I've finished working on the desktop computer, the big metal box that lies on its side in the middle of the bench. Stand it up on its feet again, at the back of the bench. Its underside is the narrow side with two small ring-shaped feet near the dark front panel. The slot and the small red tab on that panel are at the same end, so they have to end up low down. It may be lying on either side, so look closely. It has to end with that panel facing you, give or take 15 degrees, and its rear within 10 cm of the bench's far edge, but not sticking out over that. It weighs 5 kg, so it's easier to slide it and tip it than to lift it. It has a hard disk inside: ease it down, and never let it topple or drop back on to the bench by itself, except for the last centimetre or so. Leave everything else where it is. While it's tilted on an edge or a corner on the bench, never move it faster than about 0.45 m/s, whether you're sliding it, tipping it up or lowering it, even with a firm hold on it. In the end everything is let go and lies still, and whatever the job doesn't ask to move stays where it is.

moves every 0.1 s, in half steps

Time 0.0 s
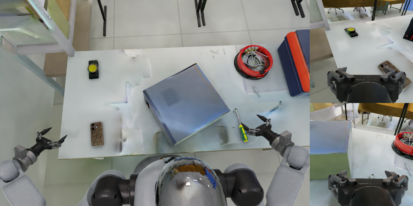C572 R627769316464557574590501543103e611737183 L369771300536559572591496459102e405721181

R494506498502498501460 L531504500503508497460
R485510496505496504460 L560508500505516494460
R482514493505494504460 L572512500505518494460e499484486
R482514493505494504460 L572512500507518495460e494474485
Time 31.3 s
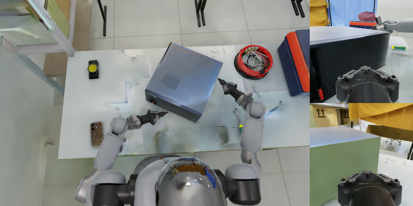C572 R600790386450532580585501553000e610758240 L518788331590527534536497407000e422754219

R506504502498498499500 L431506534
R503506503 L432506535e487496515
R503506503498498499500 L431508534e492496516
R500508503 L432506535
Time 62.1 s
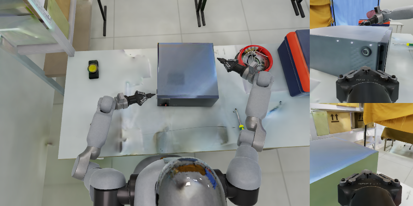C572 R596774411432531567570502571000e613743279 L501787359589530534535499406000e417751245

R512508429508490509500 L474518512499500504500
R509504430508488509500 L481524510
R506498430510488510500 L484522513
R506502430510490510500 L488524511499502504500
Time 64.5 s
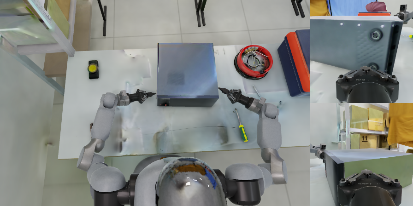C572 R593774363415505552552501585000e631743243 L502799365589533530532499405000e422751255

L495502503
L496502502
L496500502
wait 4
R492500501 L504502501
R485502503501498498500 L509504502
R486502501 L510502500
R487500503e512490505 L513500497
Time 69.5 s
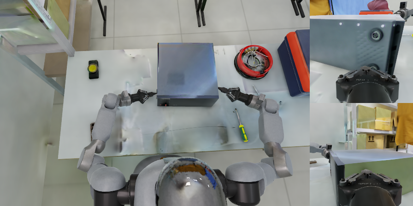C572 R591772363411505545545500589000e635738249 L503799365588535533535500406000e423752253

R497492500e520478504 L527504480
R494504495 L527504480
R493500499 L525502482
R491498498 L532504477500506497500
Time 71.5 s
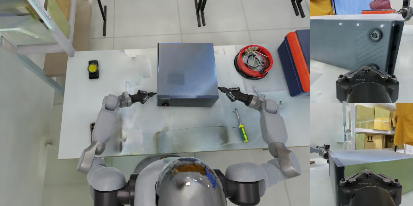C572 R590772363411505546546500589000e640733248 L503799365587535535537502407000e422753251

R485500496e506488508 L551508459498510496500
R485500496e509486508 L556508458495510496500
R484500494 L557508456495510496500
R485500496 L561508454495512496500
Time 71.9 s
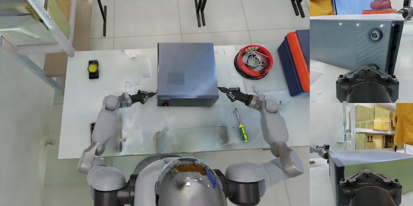C572 R590772363411505546546500589000e641731249 L503799365586535536538502407000e422753251

R485500496 L563510451497512495500
R485500496 L551508459497512495500
R485500496 L545506467495512496500
R485500496 L540506471495512496500
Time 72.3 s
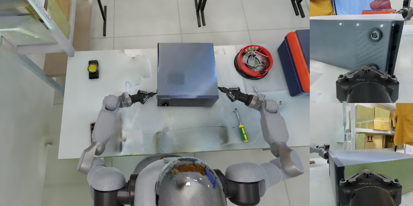C572 R590772363411505546546500589000e642731249 L503799365587535535537502407000e422753251

R485500496e506490508 L536504472497512497500
R485500496e506490508 L532504477498510496500
R484500494 L528504479498508496500
R485500496 L527504480497508497500
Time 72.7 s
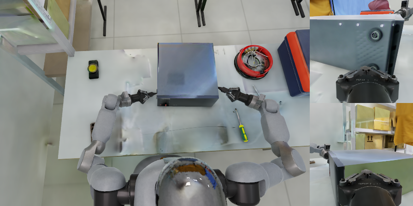C572 R590772363411505546546500589000e643730249 L503799365587535534536501407000e423752252

R485500496 L522502482497508497500
R485500496 L520502485497506497500
R485500496 L517502488497506497500
R485500496 L519502487
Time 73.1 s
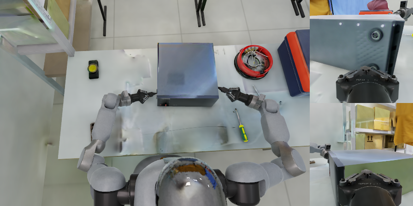C572 R590772363411505546546500589000e643730249 L503799365588535532534500406000e423752253

R485500496 L519502487
R485500496 L519502487
R485500496 L519502487
R485500496 L519502487
R485500496 L519502487
R485500496 L519502487
R485500496 L519502487
R485500496 L519502487
R485500496 L519502487
R485500496 L519502487
R485500496 L519502487
R485500496 L519502487
R478496495 L523498488
R472494493 L527494486
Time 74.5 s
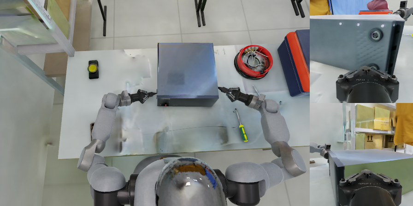C572 R590772363411506546546500589000e643729249 L503799365588535532534500406000e423752254

R468488495 L530494486
R464482494500494503500 L532492483
R460472495502494504500 L532492483
R456462497502494504500 L532492483
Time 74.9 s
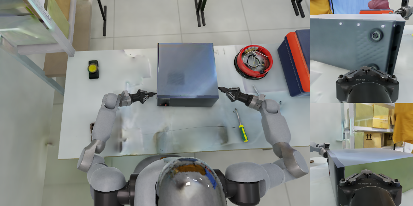C572 R590772363412508547548501588000e644728248 L503799365587536532535500406000e422752253

R453454495505492504500 L531492484501506496500
R450448495506490505500 L531492484501506496500
R445440494508490506500 L530492483501506496500
R444438493508490506500 L528492484501506496500
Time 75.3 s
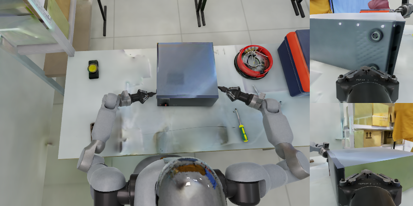C572 R589770363413511547548502588000e646725247 L503799365587536533535500406000e422752253

R441436493508488509500 L528492484501506496500
R442438491508488509500 L528492484501506496500
R442440491508490506500e506490502 L528490484501506496500
R441438490508490506500 L528490484501506496500
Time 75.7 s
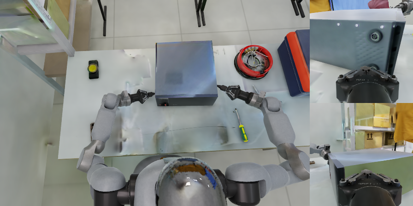C572 R587765363412511546547501588000e647723246 L503799365587536533535500406000e422752253

R442444489506490508500 L530490486501506496500
R444448490506490508500 L530490486499506494500
R445450488505490507500 L530490486499506494500
R442450489505490507500 L530490486501506496500
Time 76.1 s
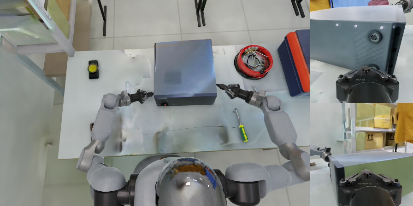C572 R585761363412511546546501589000e649721245 L502799365587536533535500406000e422752253

R443450487506490508500 L530490486501506496500
R443452487506490508500 L530490486501506496500
R443454487505490507500 L530490486501506496500
R443454487505490507500 L530490486501506496500
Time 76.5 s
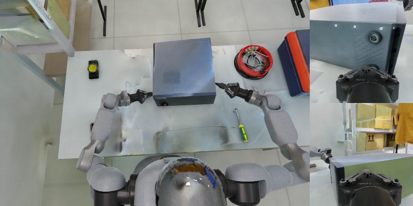C572 R583757363411511545546501589000e649720245 L502800365587536533535500406000e422752253

R442454486505490507500 L530490486501506496500
R442456486505490507500 L529490487501506496500
R442456486505490507500 L529490487501506496500
R443458484505490507500 L529490487501506496500
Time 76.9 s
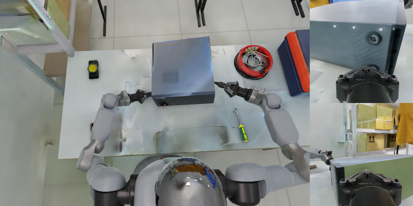C572 R581754363411511545545501589000e650718245 L502800365587536533535500406000e422752253

R442458483503488505500 L529488487501506496500
R442458483503488505500 L529488487501506496500
R442460483505490504500 L529488487499506494500
R442460483505490504500 L529488487499506494500
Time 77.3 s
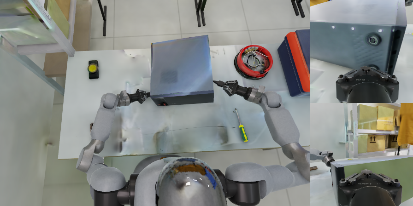C572 R578751363411511544544501590000e651717245 L501800365587537532535500406000e422752253

R442462483503490505500 L529488487501504496500
R444464483503490505500 L529488487501504496500
R443464481503490505500 L529488487501506496500
R442464483503490505500 L529488487501506496500
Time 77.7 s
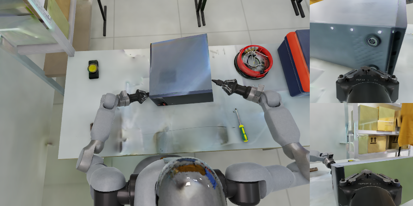C572 R576747364411511543544500590000e651716245 L501800365587537533535500406000e421752253

R440462482503488505500 L527488489502506494500
R440464482502488504500 L527488489502506494500
R439464483502490504500 L527488489499506494500
R440466482502490504500 L526488490499506494500
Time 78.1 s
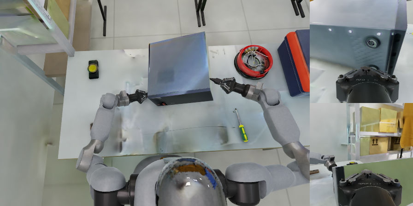C572 R572743364410511542542500591000e651715246 L500800365587537532535500406000e421751253

R442468483500490503500 L526488490499506494500
R442468483502490501500 L526490490501504496500
R442470483502492501500e492514504 L526490490502504494500
R446472484500492503500e492516504 L525488492502504494500
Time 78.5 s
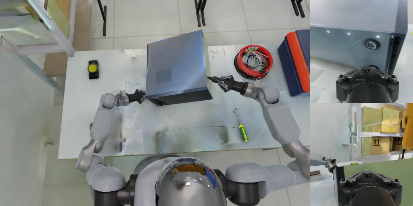C572 R568738364409512540541500591000e651715246 L500800365587536532535500406000e421751253

R446472484501492506500 L523490491501504496500
R449476484500492503500 L523490491501504496500
R456482484500492503500 L525490492501504496500
R460486485500492503500 L525488492501506496500
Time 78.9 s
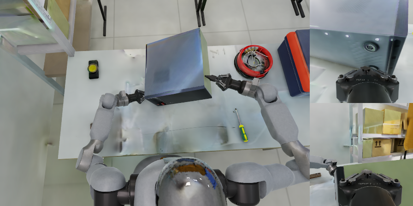C572 R564735364409511539539500592000e651716247 L499801365587536532535500406000e421751253

R463488485500492503500 L525488492501506496500
R463488485499494502500 L525490492501504496500
R466490485 L525490492502504494500
R467492486 L525488492502504494500
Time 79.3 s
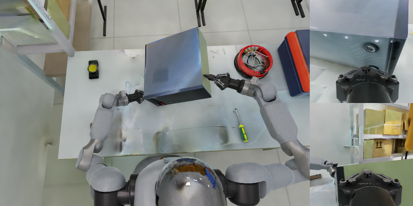C572 R561733364408511539539500592000e651716248 L499801365588536532534500406000e421751254

R470494486499494502500 L525488492501504496500
R467492486500494500500 L524490493501504496500
R469492487 L525490492501504496500
R473496486 L525488492501504496500
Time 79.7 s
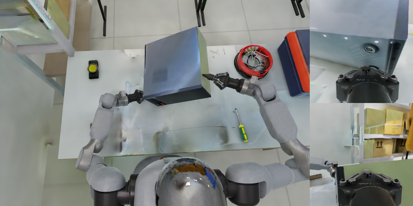C572 R560732364408512538538499592000e651716248 L499801365588536532534500406000e421751254

R477498487 L525488492501504496500
R477498487 L525488492501504496500
R477498487 L525488492501504496500
R477500487 L525488492501504496500
R477500487 L525488492501504496500
R477498487 L525488492501504496500
R477498487 L525488492501504496500
R477500487 L525488492501504496500
R477500487 L525488492501504496500
R477498487 L525488492501504496500
R477498487 L525488492501504496500
R477500487 L525488492501504496500
R470498486 L521492494501504496500
R466494485 L516494493501504496500
R457492486 L512496495
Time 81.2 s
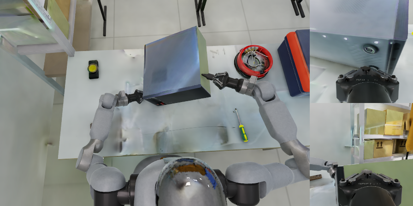C572 R559731364408511538538499592000e651716249 L499801365588536532534500406000e421751254

R454492483 L508500496
R454494483 L480494496
R457498483 L452488499
R459502484497494500500 L428486506
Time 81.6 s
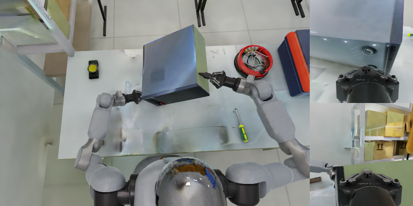C572 R554727364408510538538499592000e650717249 L494799364589534529531499405000e419750255

R457502483496496499500 L416488511
R459504484496496499500 L421488508
R460506483496496499500 L424488507
R459506484496494499500 L427482507
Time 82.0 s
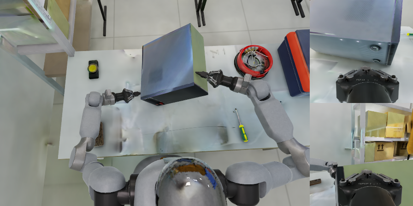C572 R550725364408510538538499592000e649718251 L479796365589534529531499405000e414746255

R457506483497494497500 L427476507
R459508484495496496500 L428472508
R459510484494496498500 L438460509
R459512484494496498500e487522510 L447448505e457464498
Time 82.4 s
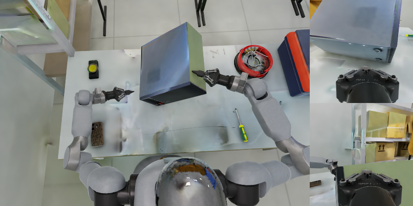C572 R545722364408511538538498592000e648719253 L467789366589533530532499405000e409742256

R460514485494496498500 L454444506e456460497
R462514487494496498500 L467442502
R462516487494496495500 L483436499
R462516487494496495500 L487430500
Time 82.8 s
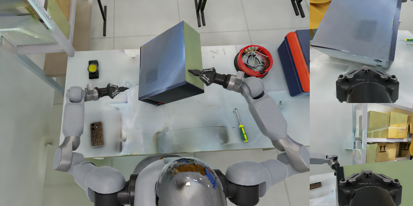C572 R539720364408512538538498593000e646722255 L461777366589534530532499405000e402735255

R463518488494496495500 L494428501
R463520488494496495500 L506426502e467464493
R463520488492498494500 L510428500e468462495
R465522489492498494500 L518436497
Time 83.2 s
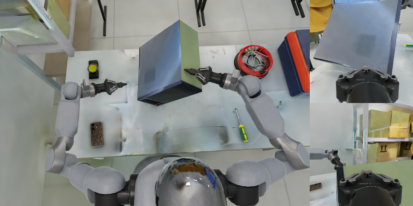C572 R534718364408513537538498593000e645723258 L461763366589534530533499405000e396729253

R465522489494496492500 L531436497
R465522489494498492500 L534434500
R466524490491498492500 L536432501
R466524490491498492500 L540436502
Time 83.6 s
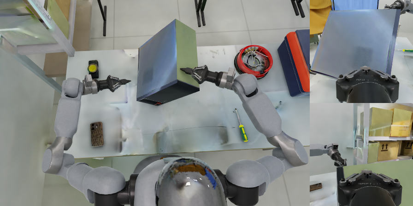C572 R529716364409516537537498593000e643724261 L469751366589534530532499405000e395727253

R466526490492498494500 L541438500e489482507
R466526490494498492500 L543440499e491484508
R468528492492498491500 L547446497
R469528493491498492500 L551448495
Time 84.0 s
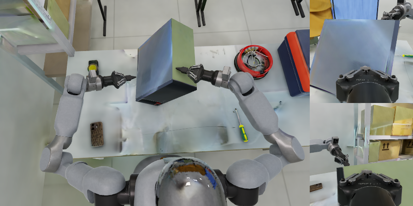C572 R524714364409518537537498593000e641725265 L477739366589534531533499406000e394725255

R469528493491498492500 L552446496
R468530495492498491500 L554446498
R471530494492500491500e499488520 L551446498
R467530496492500491500e499484523 L531468497
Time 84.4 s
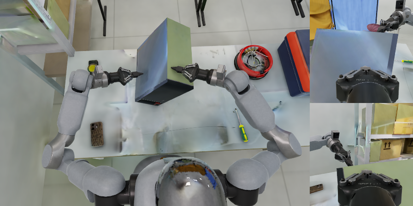C572 R518713364409521536537498593000e639725270 L487729365589534530532500405000e395725258

R464530496492500488500 L511488499
R461530497490500490500
R460528498490500490500 Le490486500
R462530499492500488500e492482535 Le487482500
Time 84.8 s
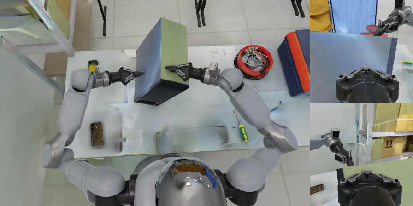C572 R510712364410525535536499593000e636724276 L488729365589534530532499405000e394724259

R466530500493500489500e499472533 L496502502
R482530500495500491500
R487530500494500492500
R487530500491500492500
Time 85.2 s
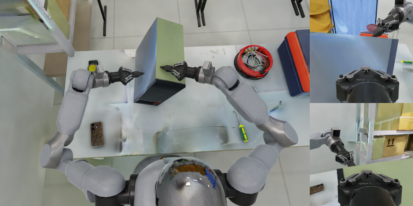C572 R505712365410528535536498593000e635720281 L488729365589534530532500405000e394723259

R486530501494502492500e506470518
R492530501494502492500e514462514 Le488482498
R497530500495500491500 Le488482498
R497530500494502492500
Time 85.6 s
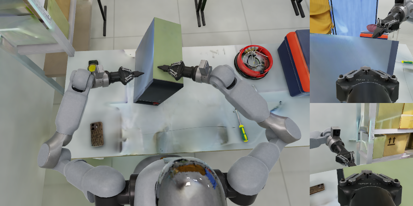C572 R502712365411530534536499593000e636715284 L487729366589534530532500405000e392721259

R494530501494502495500
R493530502495502493500e508470512
R499530502495500493500e514460511
R506530502495500493500
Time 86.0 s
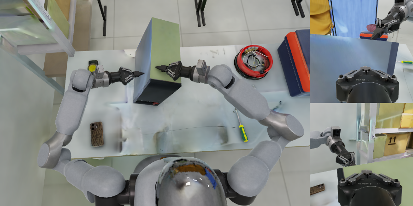C572 R500712365411530534535499594000e637712286 L488729365589534530532500405000e392721259

R509528502494502495500 Le493488499
R509528502495502496500 Le493490499
R509528502497502495500
R509528502497502495500
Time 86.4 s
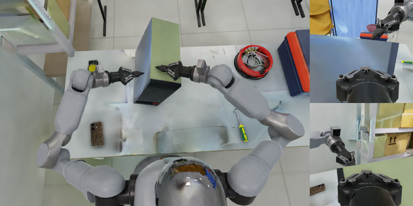C572 R500712365411530534535499594000e637711286 L487729365589534530532500405000e392720259

R509528502497502495500
R509528502497502495500
R507528501494502495500
R507528501494502495500
R509528502497502495500
R509528502497502495500
R507528501497502495500
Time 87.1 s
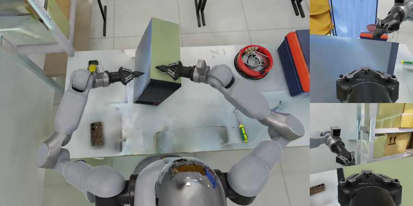C572 R500712365411530534535499594000e637711286 L487729365589534530532500405000e392720259

R507528501494502495500
R499522502495502493500
R490518502494502492500
R483510502495502493500 L497502500
R482502500495500493500e497464523 L496502499
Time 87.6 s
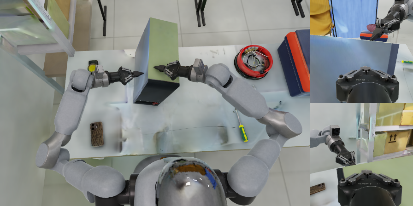C572 R497713365412534534536500593000e635710288 L487729365589534530532500405000e391719258

R490494502e508452519 L493504499
R499488502 L491506498
R507484504 L484510497e491488492
R506482502 L481512495e489486488
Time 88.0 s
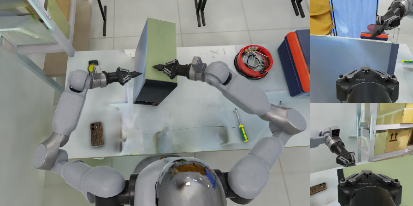C572 R497711365413536533536501593000e636704291 L484729366589534531533500406000e390718257

R506478502e514458501 L478514495
R507476501e517450501 L479516493
R513482503 L477518494
R510484500 L475520495
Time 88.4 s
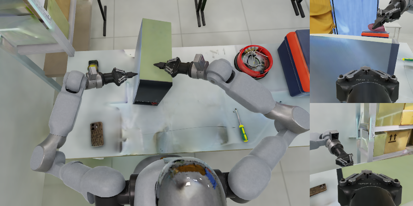C572 R498707365413536533536501593000e638698291 L478731366589534531533501406000e388716255

R511484499 L477520494
R514484499e518462491 L477522494
R518484500e520456488 L479522493
R522490502 L481522492
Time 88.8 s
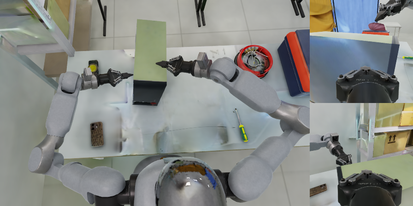C572 R501704365413536533536501593000e640692290 L472733366589534532533501406000e387715254

R520494498 L482522493
R520492498 L485522493
R520490498e516474484 L491520492
R518490500e516470484 L491520492
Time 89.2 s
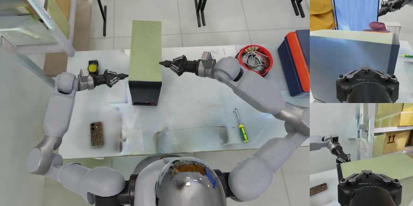C572 R505702365413536533536501593000e643690287 L467735366589534532534501406000e387715253

R521494499 L494520492
R520496498 L495518493
R518494500 L494518495
R516494500 L493518496
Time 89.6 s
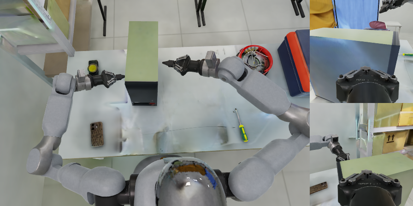C572 R508702365413536533536501593000e645687285 L463738366589534532533501406000e387715252

R513494500e510478488 L494516498
R510494500e509476489 L497514497
R510498500 L496514499
R508498499 L492510501
